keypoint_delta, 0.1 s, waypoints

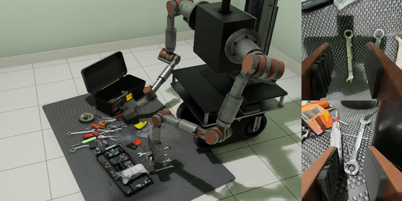R -228 1354 1789, -86 50 -7, -8 0 100, 23. L 27 1302 1310, -1 100 -1, -33 1 94, 31. Camera 1381, 0 56 83, 100 0 0

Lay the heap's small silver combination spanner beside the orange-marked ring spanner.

R493502500500499503500499494 L499497500503500496500501504
